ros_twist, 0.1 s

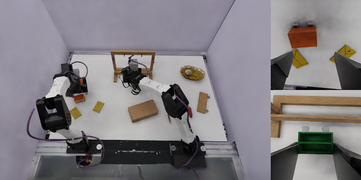R 456 35 92, 80 4 -60, 2 -100 -3, 64. L 321 376 88, 29 4 -95, 22 -97 3, 86. Camera -149 10 974, 50 0 -87, 1 -100 1

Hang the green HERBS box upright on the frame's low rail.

right_twist: {linear: {x: 0.004, y: 0.004, z: -0.003}, angular: {x: 0.00, y: 0.00, z: 0.00}}
right_gripper: {position: 0.050}
left_twist: {linear: {x: 0.002, y: 0.028, z: -0.011}, angular: {x: -0.03, y: 0.17, z: 0.10}}
left_gripper: {position: 0.087}
